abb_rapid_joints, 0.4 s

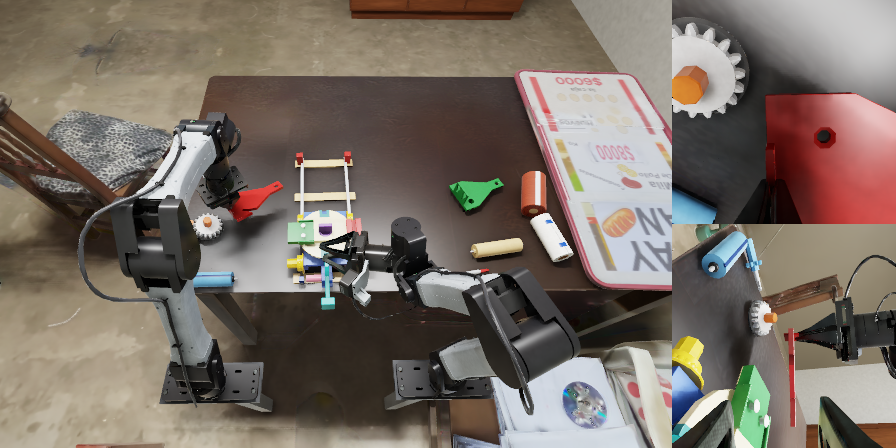R joints 23 83 21 44 -54 -95, 243 0 144, 20 96 -18, 21 14 97, 42. L joints -3 115 100 -74 -5 -38, 389 244 119, 3 8 -100, 58 -81 -5, 4. Camera -98 -2 843, 51 -2 -86, -2 -100 2
T_ROB_R: MoveAbsJ [23.3,83.3,21.2,43.7,-53.6,-94.6], vmax, fine, tool0;
T_ROB_R: g_MoveTo 42.2;
T_ROB_L: MoveAbsJ [-2.7,114.9,100.2,-74.1,-4.6,-38.1], vmax, fine, tool0;
T_ROB_L: g_MoveTo 3.6;

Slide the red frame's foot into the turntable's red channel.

T_ROB_R: MoveAbsJ [24.6,84.8,23.7,48.1,-54.1,-98.3], vmax, fine, tool0;
T_ROB_R: g_MoveTo 41.7;
T_ROB_L: MoveAbsJ [-9.9,99.5,88.5,-69.7,4.2,-8.2], vmax, fine, tool0;
T_ROB_L: g_MoveTo 0.0;
